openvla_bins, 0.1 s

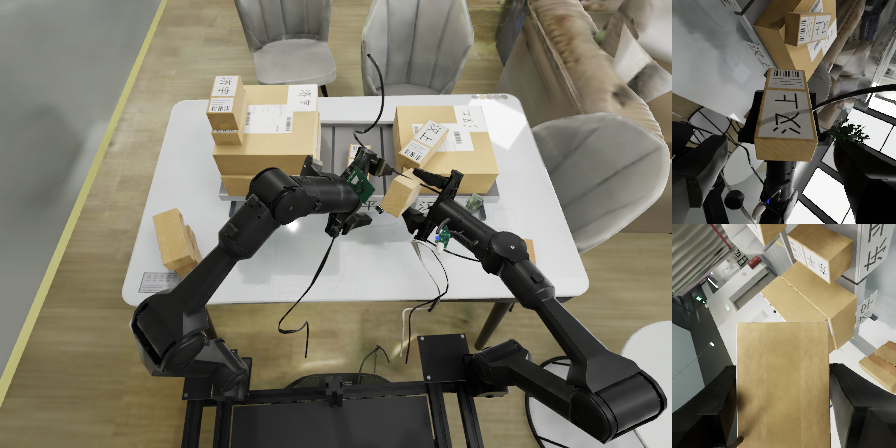R 155 -68 762, -62 -56 54, -37 83 43, 62. L 70 -51 664, 69 -5 72, 37 -83 -41, 83. Camera 954, -1 -50 -87

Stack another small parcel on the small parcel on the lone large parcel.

128 128 128 128 127 128 155 128 129 129 127 127 128 255
